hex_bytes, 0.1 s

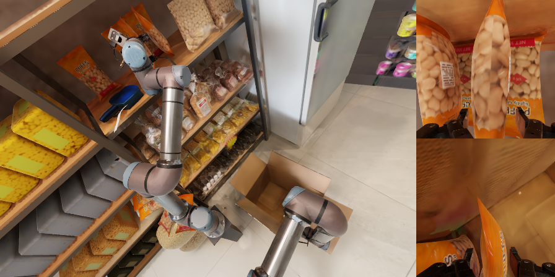R 118 1567 224, -19 98 -1, -25 -4 97, 50. L -465 275 837, -39 17 90, -91 5 -40, 64. Camera 1805, -28 78 56, 94 34 0

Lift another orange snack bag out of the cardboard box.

8037FE7F88008008006DB82C7F86F480080080043B
